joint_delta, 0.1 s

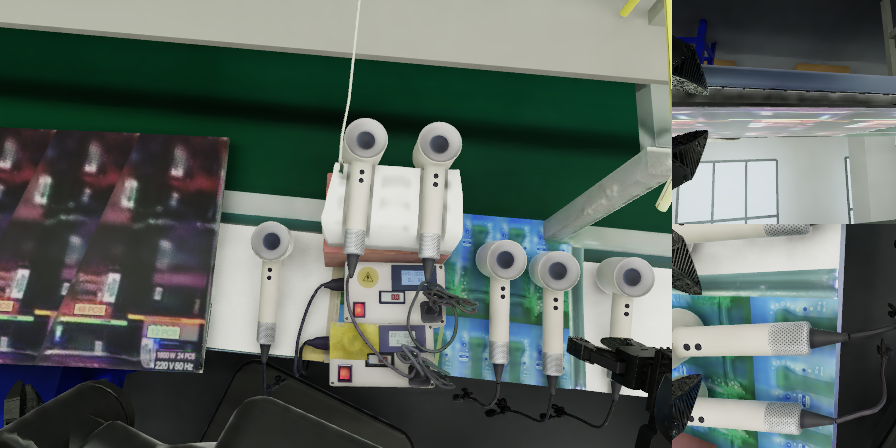R joints -39 -68 49 -90 114 -54 -22, 450 -373 120, 27 37 -89, -43 87 23, 67. L joints 62 22 -2 -66 149 4 -76, -86 542 54, 77 61 -17, 16 7 98, 32. Camera 173 5 1148, 26 12 -96, 43 -90 0

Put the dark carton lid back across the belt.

R499483495487492493497501 L500500500500500500500499
